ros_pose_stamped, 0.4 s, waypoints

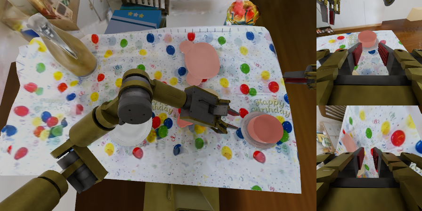R 536 -319 128, 33 58 -74, -35 -65 -67, 20. L 370 -107 143, -13 -83 -54, -99 15 1, 38. Camera 292 105 621, 24 8 -97, 6 -100 -7
right_pose: {position: {x: 0.5361, y: -0.3192, z: 0.1278}, orientation: {x: -0.905, y: 0.230, z: -0.092, w: 0.346}}
right_gripper: {position: 0.0202}
left_pose: {position: {x: 0.3701, y: -0.1069, z: 0.1432}, orientation: {x: 0.572, y: -0.664, z: 0.311, w: 0.366}}
left_gripper: {position: 0.0382}

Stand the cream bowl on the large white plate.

right_pose: {position: {x: 0.5347, y: -0.3174, z: 0.1260}, orientation: {x: -0.905, y: 0.227, z: -0.092, w: 0.348}}
right_gripper: {position: 0.0224}
left_pose: {position: {x: 0.4110, y: -0.0119, z: 0.1114}, orientation: {x: 0.574, y: -0.664, z: 0.312, w: 0.364}}
left_gripper: {position: 0.0408}
